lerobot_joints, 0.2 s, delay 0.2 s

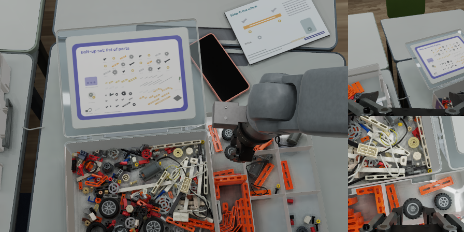R joints 52 73 -116 99 87 -29 -15, 423 -59 71, 2 14 -99, 99 -14 0, 29. L joints 136 -49 -111 -124 -58 30 44, 304 438 322, 76 -31 -57, -39 -92 -1, 101. Camera 117 82 1223, 32 -2 -95, -6 -100 0
{"right_j1.pos": 52.3, "right_j2.pos": 72.9, "right_j3.pos": -116.0, "right_j4.pos": 98.8, "right_j5.pos": 86.7, "right_j6.pos": -28.7, "right_j7.pos": -15.2, "right_grip.pos": 29, "left_j1.pos": 136.0, "left_j2.pos": -49.0, "left_j3.pos": -111.3, "left_j4.pos": -123.7, "left_j5.pos": -58.1, "left_j6.pos": 30.3, "left_j7.pos": 44.4, "left_grip.pos": 100}

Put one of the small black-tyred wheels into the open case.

{"right_j1.pos": 55.9, "right_j2.pos": 72.4, "right_j3.pos": -114.6, "right_j4.pos": 101.5, "right_j5.pos": 87.0, "right_j6.pos": -29.6, "right_j7.pos": -17.2, "right_grip.pos": 0, "left_j1.pos": 136.0, "left_j2.pos": -49.0, "left_j3.pos": -111.3, "left_j4.pos": -123.7, "left_j5.pos": -58.1, "left_j6.pos": 30.3, "left_j7.pos": 44.4, "left_grip.pos": 100}
